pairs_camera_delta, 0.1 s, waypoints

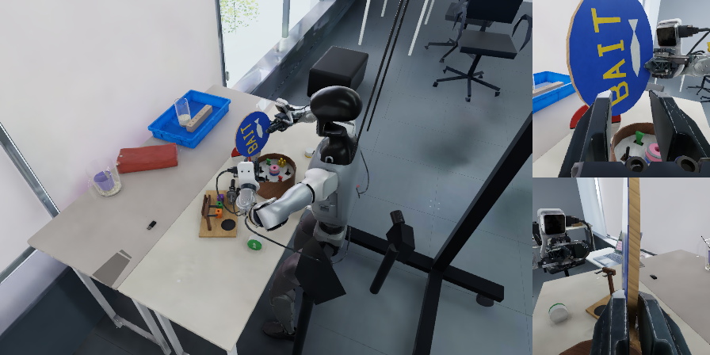R 3 -170 1219, -71 45 -55, -71 -40 59, 6. L -47 -61 1100, 5 -83 56, 99 -1 -11, 25. Camera 966, 1 -71 -70

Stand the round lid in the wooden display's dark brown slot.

R: position x=-13 y=-3 z=+2 rotation rx=-12.9 ry=-2.3 rz=-2.4 grip=-6 | L: position x=-18 y=-12 z=+9 rotation rx=+4.0 ry=+12.2 rz=-1.5 grip=+1
